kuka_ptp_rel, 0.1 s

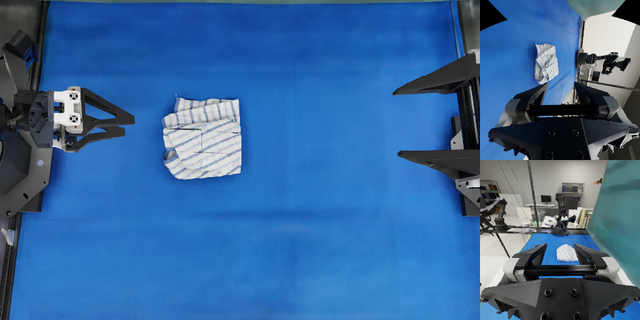R joints 1 -53 70 -2 -15 -1, -4 -181 280, -2 100 -4, 100 2 4, 66. L joints 8 -44 78 8 -11 -94, 33 201 144, 11 -87 -48, 0 -48 88, 65. Camera -134 7 675, 21 1 -98, 1 -100 -1

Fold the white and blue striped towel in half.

L: PTP_REL {A1 -0.01, A2 -0.06, A3 0.06, A4 0.16, A5 0.05, A6 -0.14}
L: GRIP(66.2)
